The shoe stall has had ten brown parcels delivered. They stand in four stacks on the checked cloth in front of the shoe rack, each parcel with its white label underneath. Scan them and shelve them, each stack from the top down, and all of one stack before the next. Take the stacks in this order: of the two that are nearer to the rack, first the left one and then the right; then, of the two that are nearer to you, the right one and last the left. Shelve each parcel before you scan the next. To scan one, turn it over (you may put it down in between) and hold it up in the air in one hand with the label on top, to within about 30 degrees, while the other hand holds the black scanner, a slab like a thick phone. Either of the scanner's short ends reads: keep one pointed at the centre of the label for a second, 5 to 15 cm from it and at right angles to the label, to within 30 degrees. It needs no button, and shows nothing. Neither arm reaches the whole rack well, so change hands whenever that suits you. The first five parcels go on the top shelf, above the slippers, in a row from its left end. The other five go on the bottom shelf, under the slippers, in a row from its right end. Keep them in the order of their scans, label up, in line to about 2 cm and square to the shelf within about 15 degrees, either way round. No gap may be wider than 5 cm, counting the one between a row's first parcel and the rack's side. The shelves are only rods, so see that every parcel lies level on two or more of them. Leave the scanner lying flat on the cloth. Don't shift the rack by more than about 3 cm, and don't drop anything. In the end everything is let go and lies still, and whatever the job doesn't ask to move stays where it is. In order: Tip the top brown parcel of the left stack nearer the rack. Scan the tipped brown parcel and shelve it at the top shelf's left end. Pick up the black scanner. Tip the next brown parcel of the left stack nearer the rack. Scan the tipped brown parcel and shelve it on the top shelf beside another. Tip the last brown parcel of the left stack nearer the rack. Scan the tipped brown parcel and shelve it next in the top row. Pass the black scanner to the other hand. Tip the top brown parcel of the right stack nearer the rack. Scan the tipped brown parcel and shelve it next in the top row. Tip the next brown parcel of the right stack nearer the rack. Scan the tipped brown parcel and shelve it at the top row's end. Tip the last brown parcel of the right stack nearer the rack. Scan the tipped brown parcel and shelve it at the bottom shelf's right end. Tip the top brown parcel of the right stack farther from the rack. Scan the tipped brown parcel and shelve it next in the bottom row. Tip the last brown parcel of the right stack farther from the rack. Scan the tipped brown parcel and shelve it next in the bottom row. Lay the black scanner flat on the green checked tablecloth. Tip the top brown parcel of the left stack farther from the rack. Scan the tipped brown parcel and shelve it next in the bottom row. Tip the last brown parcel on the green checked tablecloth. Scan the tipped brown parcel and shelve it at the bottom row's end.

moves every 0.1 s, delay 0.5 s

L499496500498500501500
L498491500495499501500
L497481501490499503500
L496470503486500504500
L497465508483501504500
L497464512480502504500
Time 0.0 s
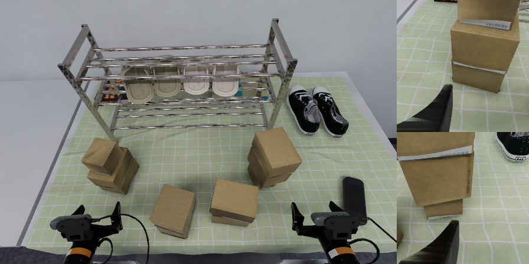C555 R576660300499545589600497503100 L422662299493539592600501507100

L498466517479504503500
L499468521479506502500
L500471527480508500500
L502473531481510498500
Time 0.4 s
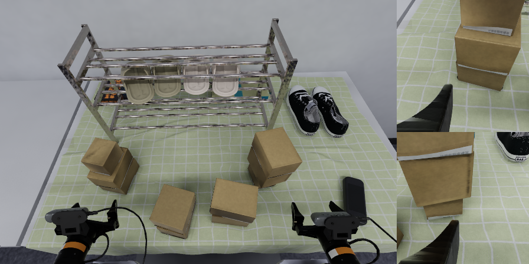C555 R576660300499545589600497503100 L420654299491551585600506507100

L501478535483511497500
L500482534485511497500
L500488527488509497500
L499492523491508497500
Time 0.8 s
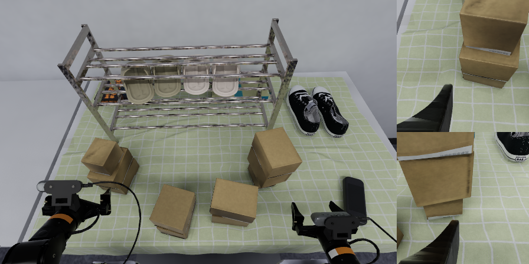C555 R576660300499545589600497503100 L419643306492569571599511501100

L499494520492506496500
L499495518494506497500
L500496516495505497500
L500496513496505498500
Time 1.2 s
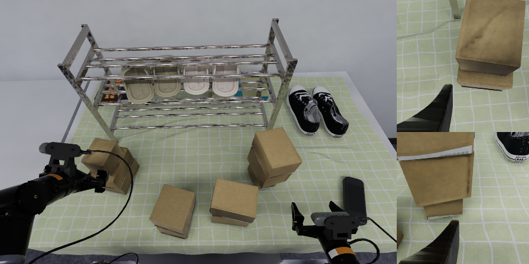C555 R576660300499545589600497503100 L419636317501581558599508487100

L500496510497504498500
L500497509497503498500
L500498509497503498500
L500498510497503497500
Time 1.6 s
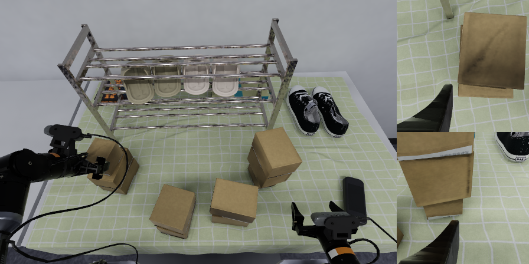C555 R576660300499545589600497503100 L418635323507586551598504481100

L500498510498503497500
L500498507499503498500
L501498504
L501498502
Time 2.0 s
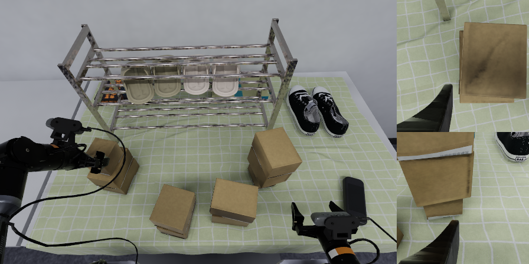C555 R576660300499545589600497503100 L418635325509588547598502478100

L501499502
L501499502
L501498502
L501499502
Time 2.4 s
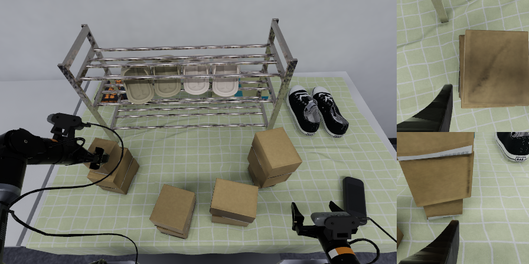C555 R576660300499545589600497503100 L418635327512588546597500475100

hold
hold
hold
hold
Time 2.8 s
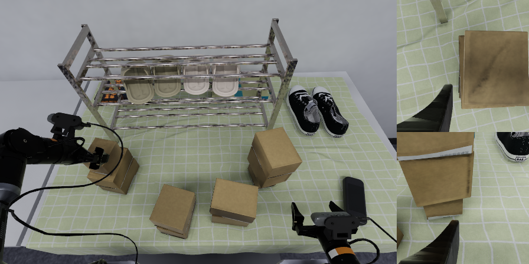C555 R576660300499545589600497503100 L418634328512588546597500475100

hold
L501502506498500500487
L502504511496500501487
L502513516492499502494
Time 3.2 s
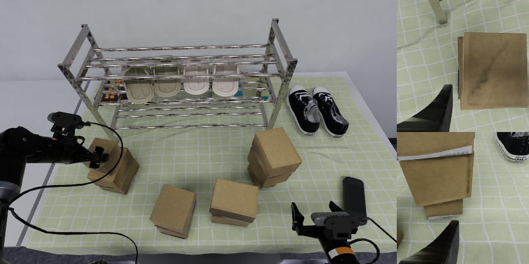C555 R576660300499545589600497503100 L418634328513588546597499475100

L502519516490499503500
L501518511491499502500
L500517505493499502500
L500515501494500502500
L500514500495500503500
L500514500495500502500
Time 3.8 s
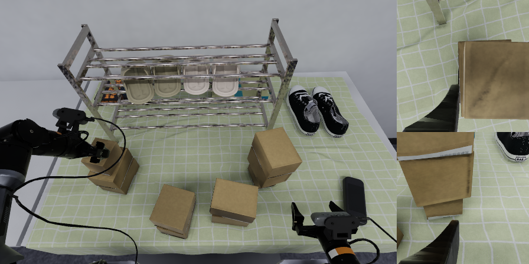C555 R576660300499545589600497503100 L418637333512591539597498475088

L500513499496500502500
L500510499497500502500
L500510499497500502500
L500511499497499502500
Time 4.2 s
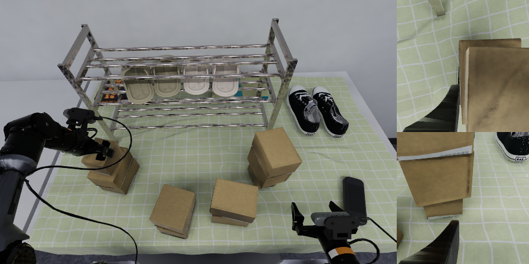C555 R576660300499545589600497503100 L419642334511594533597498475088

L500512499497499502500
L500509499
L500506500
L500504501
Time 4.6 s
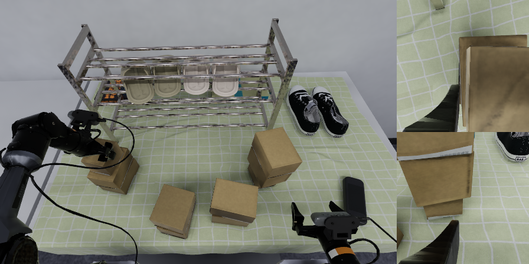C555 R576660300499545589600497503100 L419645334510595529597498475088

L500503501
L500503500
L500503500
L500502500
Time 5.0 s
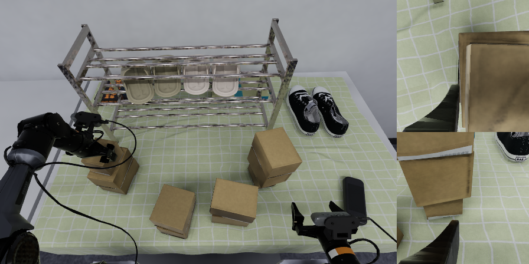C555 R576660300499545589600497503100 L419647334509596526597498475088

L499501501
hold
hold
hold
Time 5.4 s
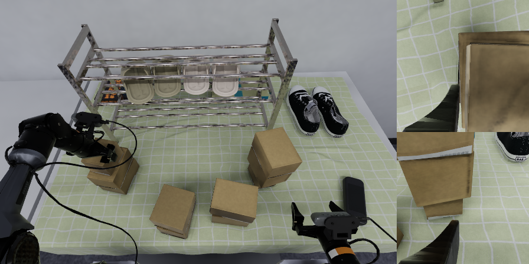C555 R576660300499545589600497503100 L419648334508596526597498476088

hold
L500500500500500500495
L500500500500500500495
L500500500500500500495
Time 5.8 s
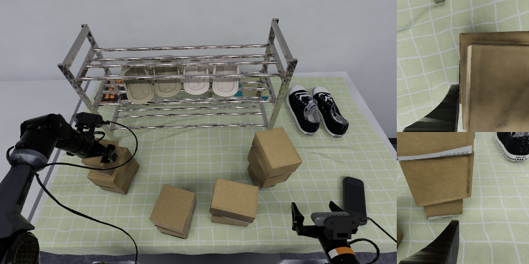C555 R576660300499545589600497503100 L419648334508596527597499476088

L500500500500500500495
L500500500500500500495
L500500500500500500495
L500500499500500500495
L500500500500500500495
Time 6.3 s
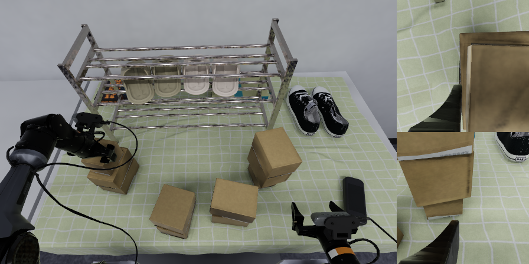C555 R576660300499545589600497503100 L419648334508596527597499476082

L500500500500500500495
L500500500500500500495
L500500500500500500495
L500500500500500500495
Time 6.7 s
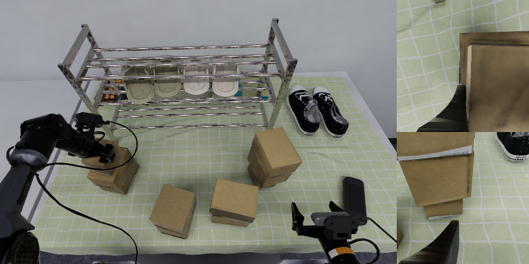C555 R576660300499545589600497503100 L419648334508596527597499476074

L500499500500500500495
L500499500500500500495
L500499500500500500495
L500500500500500500508
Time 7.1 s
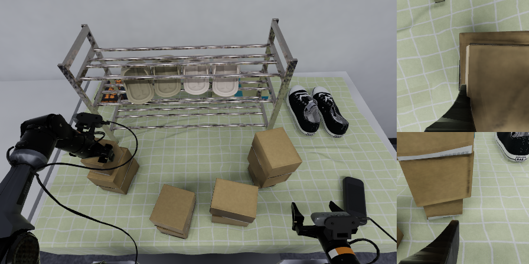C555 R576660300499545589600497503100 L419648334508596527597499476069

L500494500502500499500
L500488501503500499500
L500477501509500498500
L501466502514500497500
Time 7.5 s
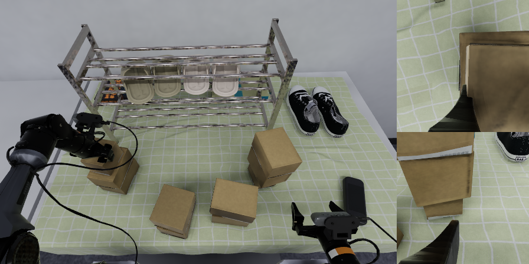C555 R576660300499545589600497503100 L419648334508596527597499476067

L501465503520498496500
L501471504523495497500
L501482506524492497500
L500489506524491498500
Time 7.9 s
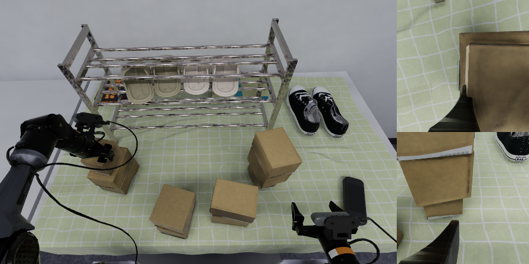C555 R576660300499545589600497503100 L419647334508596528597499476067

L499491507525490498500
L499491507525489498500
R503499500498501499500 L498490507526488498500
R506497500496503498500 L497489507526487498500
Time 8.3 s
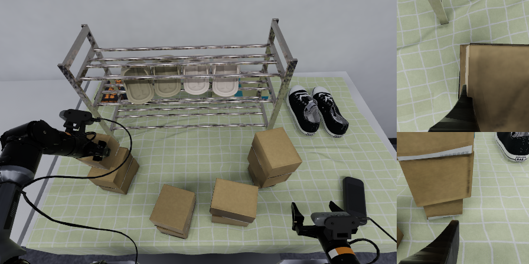C555 R576660300499545589600497503100 L419639334510587548598500480067

R512494501491506497500 L497489507525488499500
R518492503486509495500 L496489507525488499500
R524491505483511494500 L495489507526490500500
R527491506481511494500 L494489507526492501500
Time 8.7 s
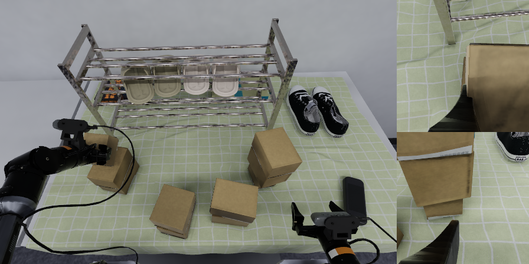C555 R576660300499545589600497503100 L419640335505573568600502491067

R529493508480510495500 L498489507527496501500
R531494510479510496500 L503488507528500500500
R534498512479509499500 L506488506528503500500
R535500513479508501500 L508490506526504501500
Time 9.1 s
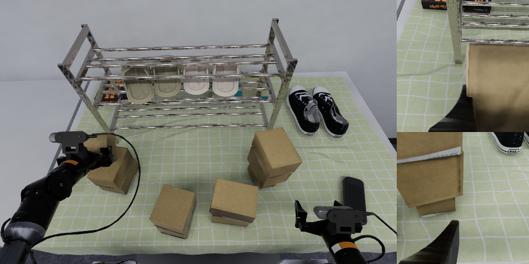C555 R580657301507556583600495495100 L419641336496555583600501504067

R537504513480507504500 L503493505523501501500
R539507512481508505500 L499494504520499502500
R529507508486505504500 L498493503515499502500
R529510506487505505500 L498497501511499502500
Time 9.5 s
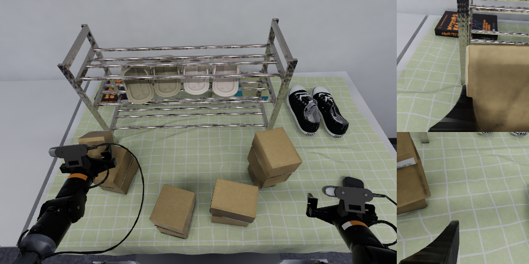C555 R591655305520573566598488484100 L419642337493532595600500508067

R533514505487505507500 L499502501508499501500
R533512505488505507500 L499505500507499501500
R531514503490504508500 L499505498505499501500
R528514501492504507500 L498503497503499501500
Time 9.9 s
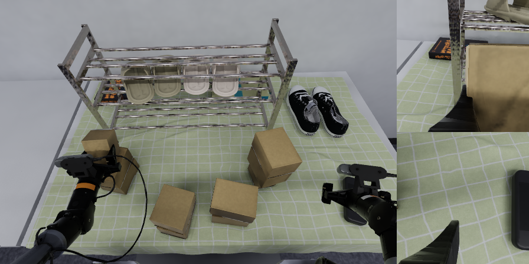C555 R603657309521585548597489477100 L420643338494513599600500506067

R525514500493503507500 L499504497
R520512499494502506500 L499506497
R515509499495501505500 L499506497
R512508498496501504500 L499508494498500500500
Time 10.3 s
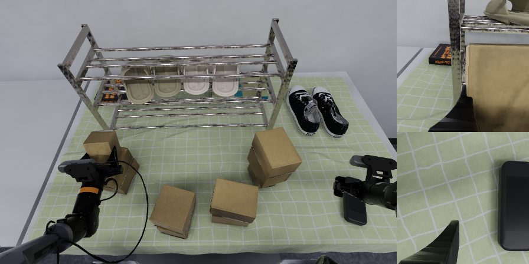C555 R614662311516592535596493473100 L420646338494508599600499507067

R509507498497501504500 L499509493
R508506498497501503500 L499510492496499500500
R507506498498501503500 L499511491496499500500
R507505498498501503500 L498512491495499500500
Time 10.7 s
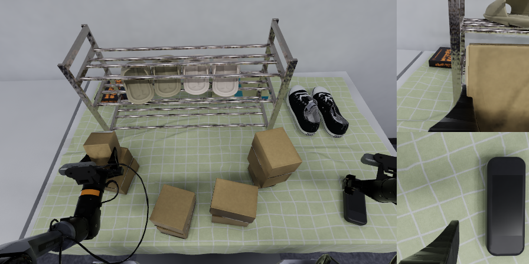C555 R621666311512595528595497470100 L420646337493505600600499507067

R505504498498500503500 L499513491495499500500
R502502499 L499513490494499500500
R500501498 L499513491494499500500
R500501498 L499513493495499500500
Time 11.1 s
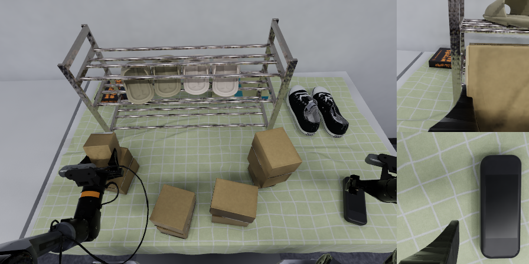C555 R624668311510596526595499468100 L420646336494505600600499506067

L499513495495500500500
L499512496495500500500
L499512496495500500500
L499512496495499500500
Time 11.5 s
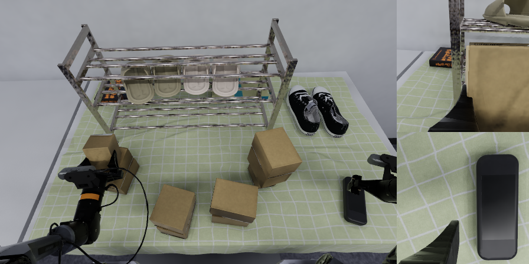C555 R625668311508597525595500468100 L420646335494505600600499506067

L499511496495499500500
L499510497496499500500
L499509498496500500500
L499507498
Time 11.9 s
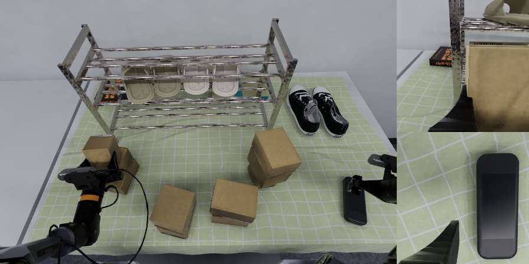C555 R625668311507597524595501468100 L420647334494505600600500506067

L499506499
L499505499
L500505499
L500504500
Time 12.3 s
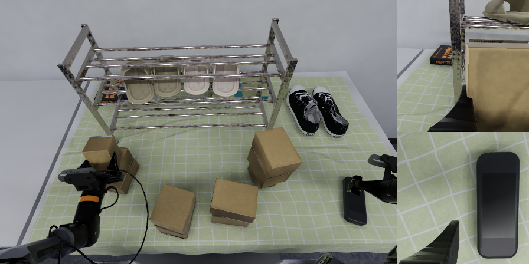C555 R625669311507597524595501468100 L420647334493506600600500507067

L500504500
L500504500498500500514
L500504500498500500514
L500499501501500500507
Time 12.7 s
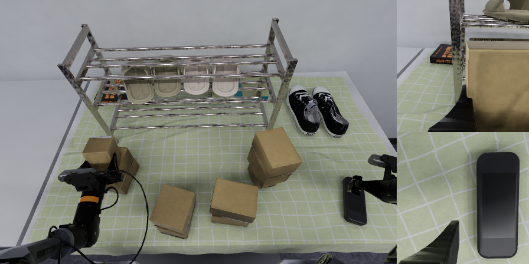C555 R625669311507597524595501468100 L420648333494507600600500506067

L499486505507500500500
L499483505507500501500
L500485504506500501500
L500488504503500500500
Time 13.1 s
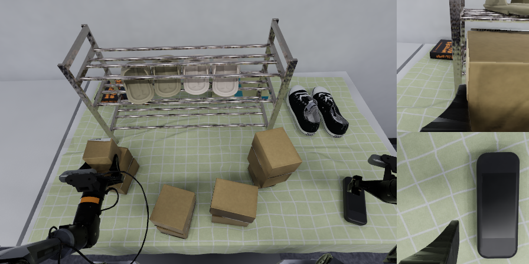C555 R625669311507597524595501468100 L420653332494516599600500506080

L500490504500500500500
L499491503495500499500
L499495503490500499500
L500496502485500498500
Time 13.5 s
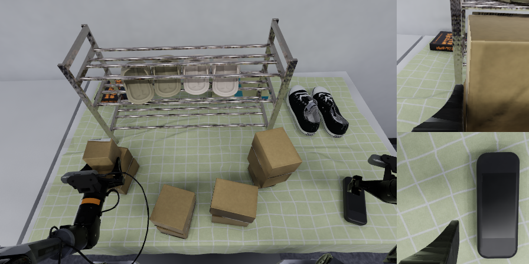C555 R625669311507597524595501468100 L420652332494514599600500507080

L501495501482500498500
L500496501479500498500
L499498500478499498500
L499501499476499498500
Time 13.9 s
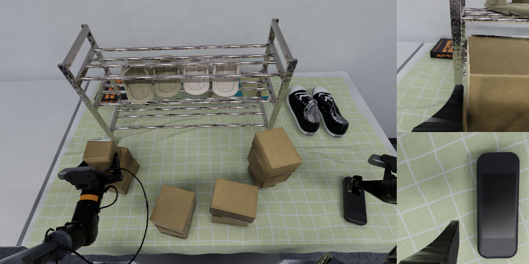C555 R625669311507597524595501468100 L419647334493514599600500507080

L499504498475499498500
R501504503498500500488 L502505496474500497500
R502508505496500501488 L504506495473501496500
R505517511491501503494 L505508495472502496500
